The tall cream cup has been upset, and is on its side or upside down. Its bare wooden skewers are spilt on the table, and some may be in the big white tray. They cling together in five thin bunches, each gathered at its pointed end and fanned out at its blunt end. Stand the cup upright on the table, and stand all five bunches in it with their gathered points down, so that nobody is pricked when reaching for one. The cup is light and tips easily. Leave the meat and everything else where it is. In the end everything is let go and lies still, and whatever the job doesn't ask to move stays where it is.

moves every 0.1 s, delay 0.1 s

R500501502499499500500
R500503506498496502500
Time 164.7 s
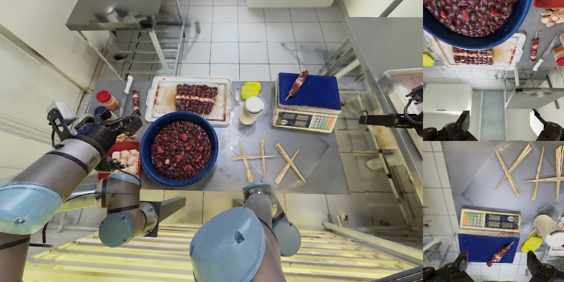C573 R625607299501588547400499504088 L435603308505554584400503504088

R499506514495491504500
R498511523492485507500
R496517533489478510500
R493524543486471512500
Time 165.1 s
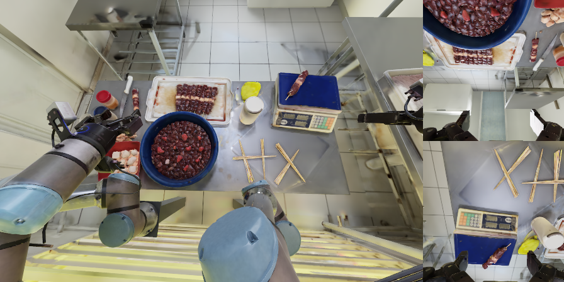C573 R625609302496590543400496498088 L435603308505554584400503504088

R488533553483465515500
R482542561481460517500
R474552568479455519500
R464562573478451520500
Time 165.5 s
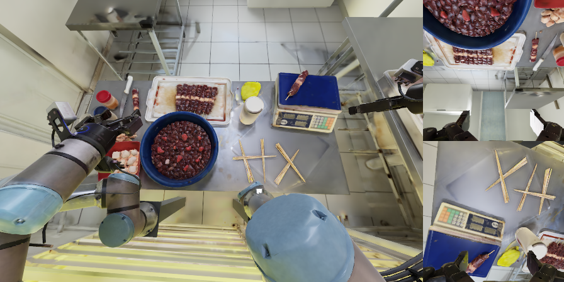C573 R623616314475593527405483473088 L435603308505554584400503504088

R454572575477448522500
R444580574476447523500
R434587570476447523500
R446569551481459518500
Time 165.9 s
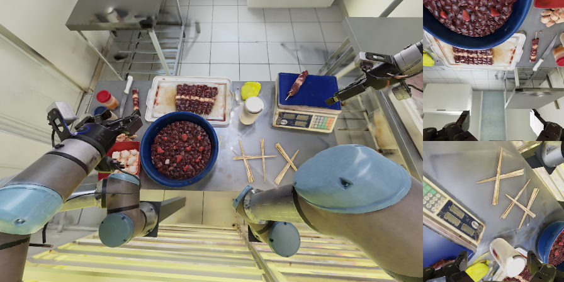C573 R613632332454588494429459443088 L435603308505554584400503504088

R441572546481460518500
R436574539481461518500
R429579536480460519500
R425581530480461520500
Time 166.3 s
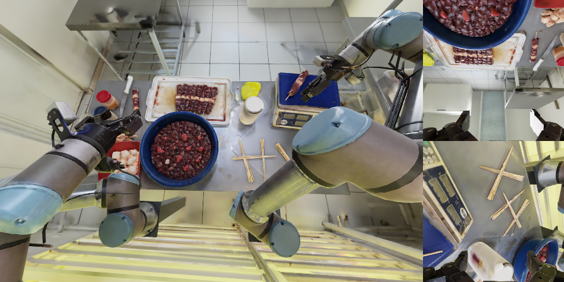C573 R599650344448577462460440431088 L435603308505554584400503504088

R427578523481464519500
R433570516483468517500
R444559510486474514500
R458543506489481510500
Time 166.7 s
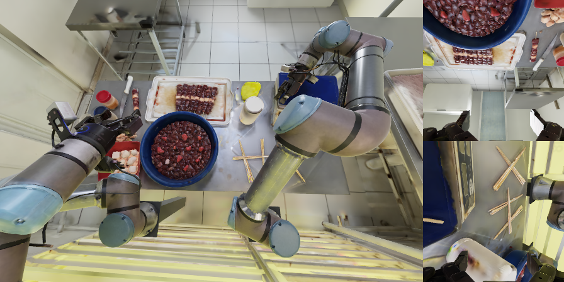C573 R581668351453561436492425434088 L435603308505554584400503504088

R473528503493488507500
R485516501496493504500
R492509500498497502500
R496504500
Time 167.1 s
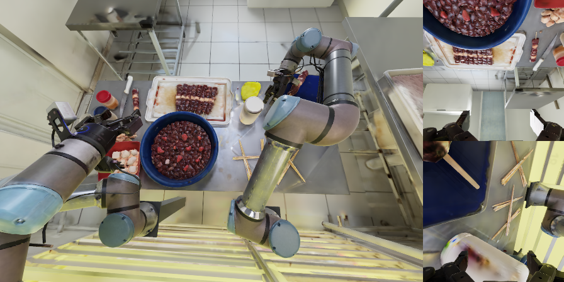C573 R573676352457553427505421439088 L435603308505554584400503504088

R498502500
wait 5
L501500500
L503500499498501503500
L506501497495502506500
L511502495492504511500
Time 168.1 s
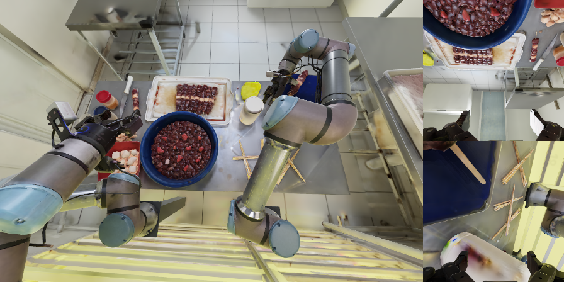C573 R573677352458552426506420440088 L435603308505554584400502504088

L516503492488506515500
L522505490484509519500
L528506488480511522500
L535508486476513524500
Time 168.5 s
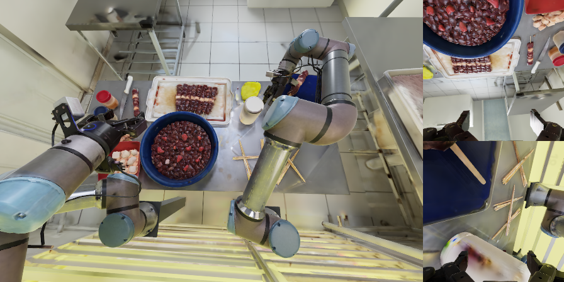C573 R573677352458552426506420440088 L438604306502561579401492509088

L541511484472515526500
L548514484468517526500
L555518483465520526500
L561521484461522525500
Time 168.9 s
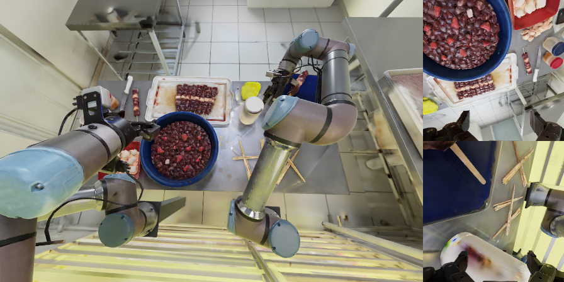C573 R573677352458552426506420440088 L448606302495577564407474524088

L568525486458523522500
L574529489455524519500
L580533493453525515500
L584538498451525510500
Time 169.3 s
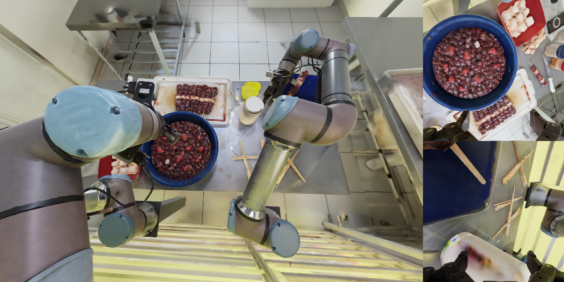C573 R573677352458552426506420440088 L463612298487592536420469551088

L588542504450525504500
L590546511449524498500
L592550519450522492500
L591553528451520487500
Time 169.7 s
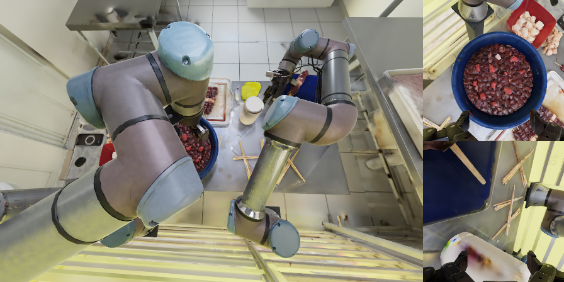C573 R573677352458552426506420440088 L484621298485599499435491575088

L590557536453517482500
L586560544456515477500
L581563551459511473500
L574565558463508470500
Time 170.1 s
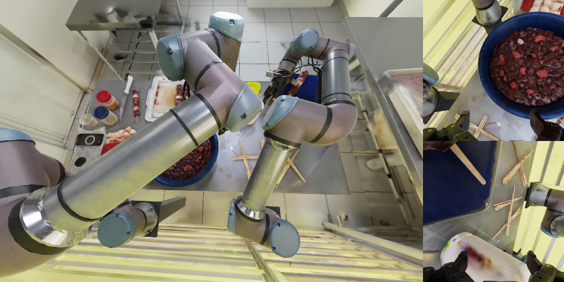C573 R573677352458552426506420440088 L506634306494592461449530580088

L567566563467505467500
L559566566471502466500
L551566568475499466500
L542564567479497467500
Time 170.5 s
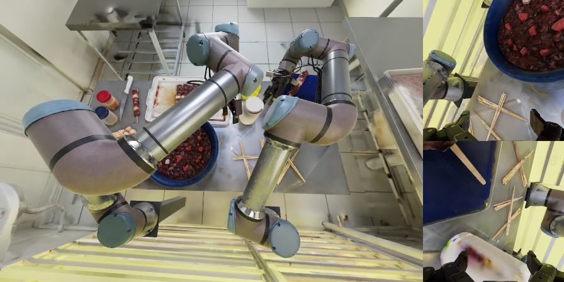C573 R573677352458552426506420440088 L523650320513576436465564569088

L534562565482495469500
L527557561486494472500
L520552555489494475500
L515545547492494479500
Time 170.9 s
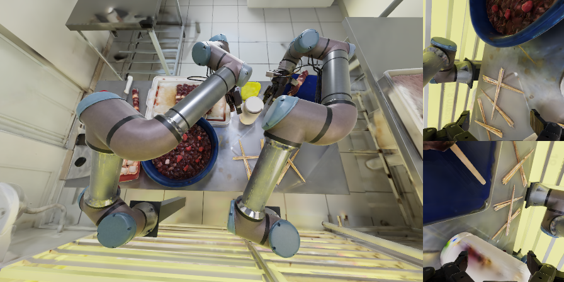C573 R573677352458552426506420440088 L532664335532559426482581556088

L510536538494495483500
L506527528496496488500
L504517518497497492500
L502511510498498496500
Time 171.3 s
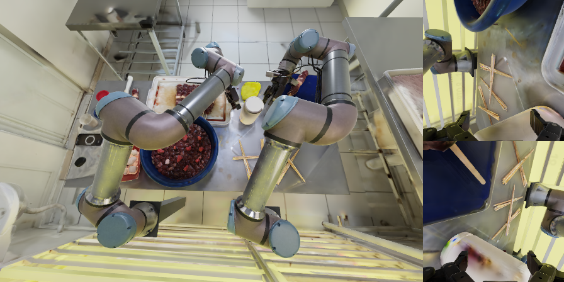C573 R573677352458552426506420440088 L535673345543549424493586551088

L501506505
L500503503
L500502502
hold
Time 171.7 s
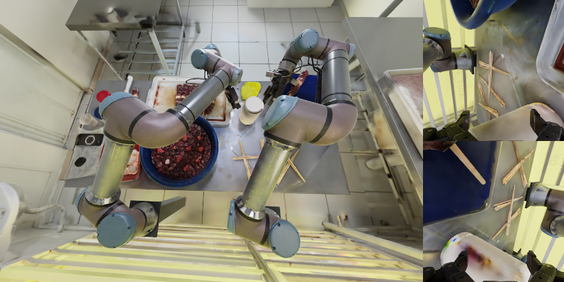C573 R573677352458552426506420440088 L536675346546547424494587550088

hold
hold
hold
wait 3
R499500499500499500460 L502500500500500500460
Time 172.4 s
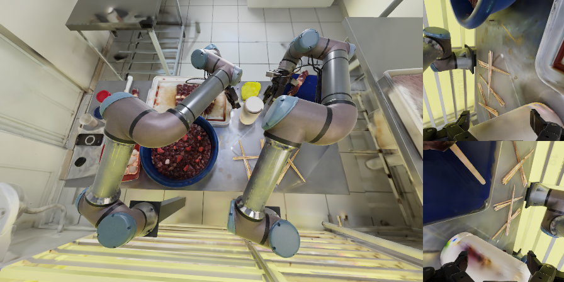C573 R573677352458552426506420440088 L536675347546546424494587549088

R497500499500499500460 L504501500500500500460
R496500498500499500460 L506501500500500500460
R495500498 L506502500
R494500498500500500466 L507502500500500500466
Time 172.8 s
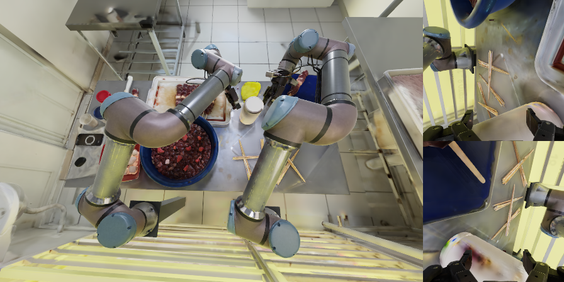C573 R572677352458552426506420440071 L536675347546546424494587549071

R495500498500500500480 L507502500500500500481
R495500498500500500494 L506502500
R495500499 L506501500
R495500499 L506501500
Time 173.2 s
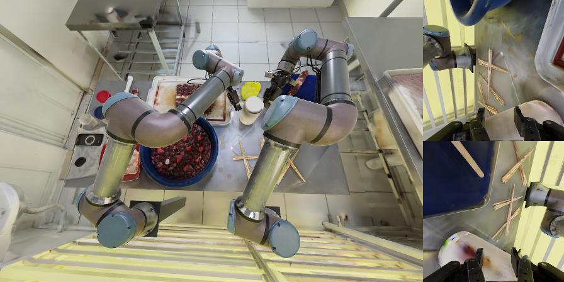C573 R571677351458552426507420440044 L538676347546546424494587549046

R495500499 L506501500
R496500499 L505501500
R496500499 L504501500
R497500499 L504501500
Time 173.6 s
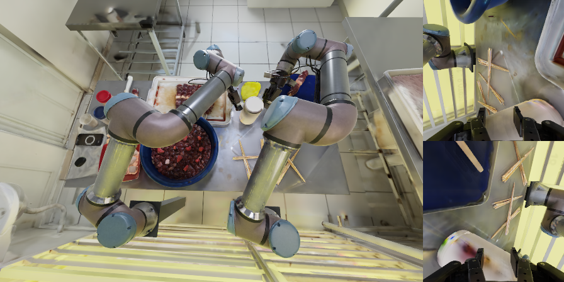C573 R570677351458552426507420440044 L539676347546546424494587549044

R496500499 L504501500
R496500499 L505501500
R496500499 L505501500
R496500499 L505501500
